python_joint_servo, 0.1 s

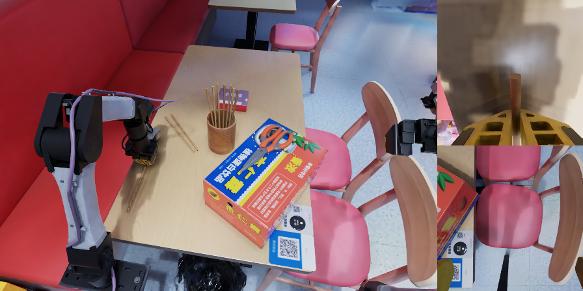R joints -12 77 97 -83 -5 -12, 275 -353 319, 47 0 -88, 2 -100 1, 94. L joints 3 117 77 -52 0 3, 359 327 20, -2 0 -100, 0 -100 0, 5. Camera -122 -4 725, 64 11 -76, 16 -99 0
right.servo_j([-0.212, 1.339, 1.699, -1.446, -0.095, -0.210])
right.gripper.move(0.094)
left.servo_j([0.047, 2.039, 1.351, -0.910, -0.001, 0.046])
left.gripper.move(0.005)

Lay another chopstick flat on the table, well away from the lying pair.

left.servo_j([0.051, 2.048, 1.320, -0.924, -0.002, 0.053])
left.gripper.move(0.000)
